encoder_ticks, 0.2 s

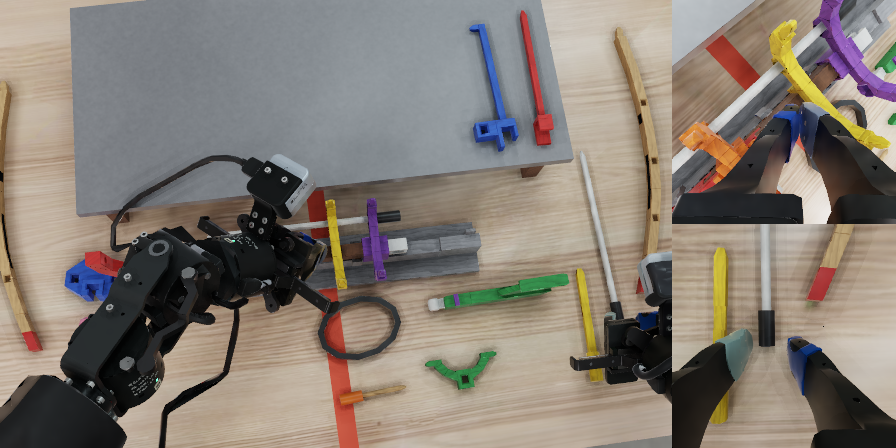R joints -6 55 -42 79 67 -13 -2, 207 -295 18, 47 0 -88, -1 -100 0, 26. L joints -32 -22 55 65 -55 -15 36, 308 11 69, 22 -60 -77, -65 -68 35, 0. Camera 130 14 824, 26 -3 -97, -12 -99 0
1979,2677,1566,2949,2805,1895,2021,26,1688,1794,2675,2782,1425,1875,2461,0

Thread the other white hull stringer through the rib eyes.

1998,2657,1560,2917,2794,1910,2021,22,1688,1794,2675,2782,1425,1875,2461,0
